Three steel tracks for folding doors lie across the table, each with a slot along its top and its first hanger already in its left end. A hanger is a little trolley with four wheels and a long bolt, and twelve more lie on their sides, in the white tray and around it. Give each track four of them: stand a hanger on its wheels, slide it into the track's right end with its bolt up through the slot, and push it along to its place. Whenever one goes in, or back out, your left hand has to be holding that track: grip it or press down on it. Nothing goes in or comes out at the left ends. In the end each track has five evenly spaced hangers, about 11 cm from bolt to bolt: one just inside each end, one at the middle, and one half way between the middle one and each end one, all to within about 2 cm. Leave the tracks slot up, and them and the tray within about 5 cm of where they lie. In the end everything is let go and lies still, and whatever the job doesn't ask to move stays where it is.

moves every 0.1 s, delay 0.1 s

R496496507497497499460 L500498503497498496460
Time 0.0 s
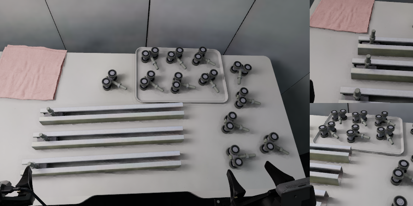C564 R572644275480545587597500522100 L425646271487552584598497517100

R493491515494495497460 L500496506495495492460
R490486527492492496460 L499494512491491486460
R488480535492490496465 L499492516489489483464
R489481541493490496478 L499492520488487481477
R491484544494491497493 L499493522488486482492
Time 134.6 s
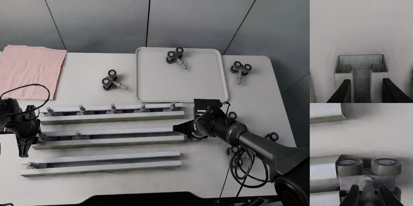C564 R550694314502598517600498502018 L416700307499600499492501600029

R488504501499494501500 L501511495
R491503501499495501500 L501511495
R491503501499496501500 L501511495
R490502502499497501500 L501511495497501499500
R489502502499497500500 L501511495
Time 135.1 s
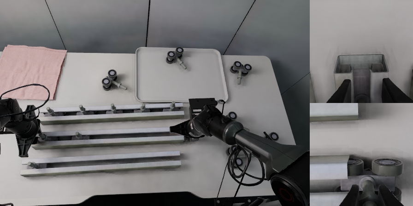C564 R547694315501599517600498508018 L416700307499600499492501600029

R489502501 L501511495
R489503500 L501511495
R490503500 L501511495
R491503500 L501511495
R491503500 L501511495
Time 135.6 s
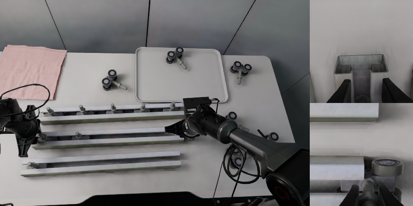C564 R543694315501599517599498511018 L416700307499600499493501600029

R492503500 L501511495
R492503500 L501511495
R492503499 L501511495
R492503500 L501511495
R491503500 L501511495
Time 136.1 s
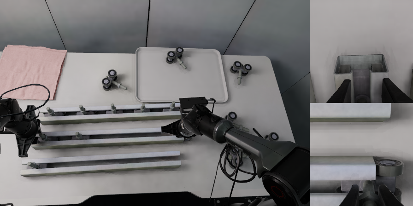C564 R540694315501599516599498510018 L416700307499600499493501600029

R491503500 L501511495
R493503500500501500500 L501511495
R495502500 L501511495
R496502500 L501511495
R498501501 L501511495
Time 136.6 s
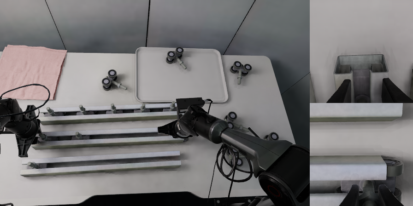C564 R538695314501599516600497509018 L415700307499600499493501600029

R498501501 L501511495
R498501501 L501511495
R498501501 L501511495
R499501501 L501511495
L501511495
L501511495
L501511495
R493501500500500501514 L501511495
R487500500 L501511495
R476501498501500500496 L501511495
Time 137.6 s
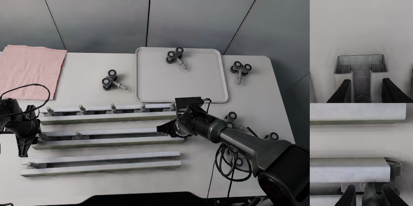C564 R535694316500598518600499509031 L415700307499600499493501600029

R469504495500500499491 L501511495
R464505493500500499500 L501511495
R463506491500501499500 L501511495
R463507490 L501511495
R463507491499501497500 L501511495
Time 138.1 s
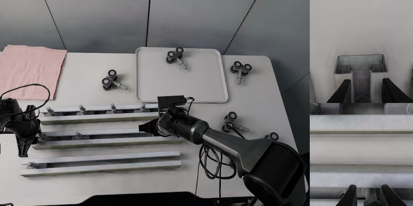C564 R518692316497597523599501510022 L415700307499600499493501600029

R464507491499501497500 L501511495
R464507491500501497500 L501511495
R465507491500501497500 L501511495
R464507491 L501511495
R465507491500501497500 L501511495
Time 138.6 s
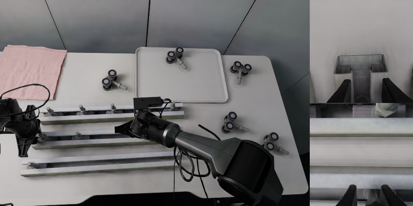C564 R499692314497597526599501511022 L415700307499600499493501600029

R465507492 L501511495
R468507492500501497500 L501511495
R471508492500501497500 L501511495
R477508493500501497500 L501511495
R482509494499501497500 L501511495
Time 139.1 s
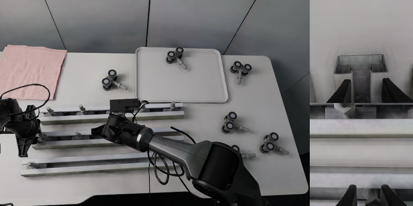C564 R483692313496596529599501510022 L415700307499600499493501600029

R488509494499501497500 L501511495
R491509494499501497500 L501511495
R495508494499501497500 L501511495
R497507494498501496500 L501511495
R501499492499501497500 L501511495
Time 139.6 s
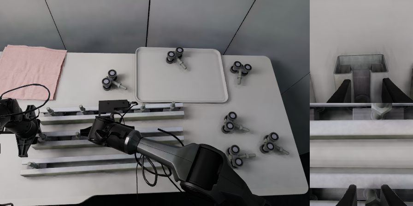C564 R476692312496595530599501510022 L415700307499600499493501600029

R503490490 L501511495
R507478489500500499500 L501511495
R508466489501500501500 L501511495
R516467501503498501508 L501511495
R525475512504496500508 L501511495
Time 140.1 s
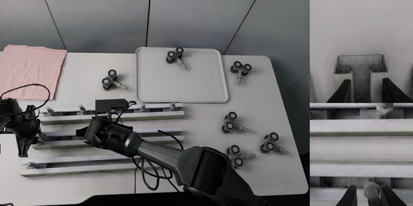C564 R476681310492594532599504511026 L415700307499600499493501600029

R532488523504494498500 L501511495
R535496532505494497500 L501511495
R533502537504493498500 L501511495
R531506538502492499500 L501511495
R529507538502491501500 L501511495
